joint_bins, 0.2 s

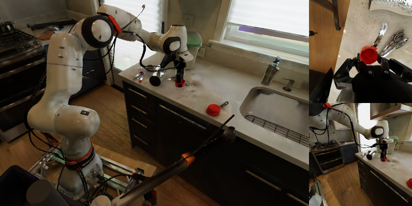R joints 14 32 -41 -96 14 123 51, 627 -264 51, -2 -15 -99, 99 15 -4, 59. Camera -264 -474 651, 70 31 -65, 41 -91 0

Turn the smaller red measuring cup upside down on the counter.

129 128 127 129 129 127 128 59
